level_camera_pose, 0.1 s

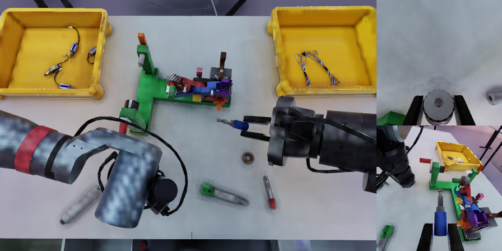R 113 387 114, -83 48 28, 21 -20 96, 16. L -142 566 35, -22 97 9, -73 -11 -68, 36. Camera 602, 0 96 29, 100 0 0
R528597279417548528521480596016 L464642259478597509427489432036

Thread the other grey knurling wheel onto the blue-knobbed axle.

R528597279417548528521480596000 L454634247474596497427478435000
